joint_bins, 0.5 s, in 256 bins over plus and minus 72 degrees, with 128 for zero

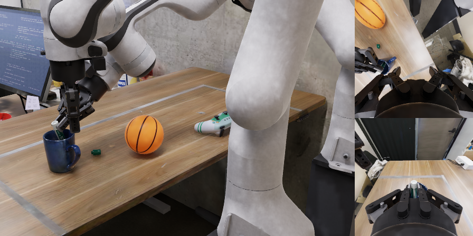R joints 10 52 42 -92 48 163 -147, 550 343 140, 3 81 -58, 100 -4 0, 16. L joints 26 -13 -6 -148 -2 134 97, 400 401 201, 0 0 -100, -87 50 0, 85. Camera -409 920 579, 63 -68 -37, -73 -68 0

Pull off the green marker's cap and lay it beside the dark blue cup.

127 133 131 129 124 131 128 11 128 128 128 128 128 128 128 254
